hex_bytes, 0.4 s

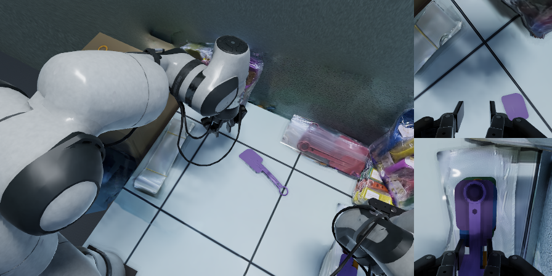R 427 908 123, -4 100 1, 92 4 -40, 34. L 48 812 459, -2 100 -3, 92 3 38, 39. Camera 954, 0 88 47, 100 0 0

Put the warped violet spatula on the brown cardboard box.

8007F37237F9806805A2360197F97E7F78166DB91C
